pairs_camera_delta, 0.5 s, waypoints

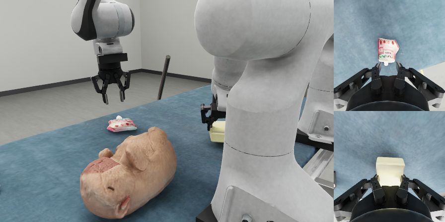R 168 52 810, 5 70 72, -100 -2 9, 58. L -186 -45 935, 8 96 28, -91 18 -36, 46. Camera 346, 0 -95 -31

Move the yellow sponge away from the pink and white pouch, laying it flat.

R: position x=+1 y=+14 z=+5 rotation rx=+0.0 ry=+0.5 rz=+0.2 grip=-40 | L: position x=+4 y=+2 z=+28 rotation rx=+1.1 ry=+2.3 rz=+3.7 grip=+1
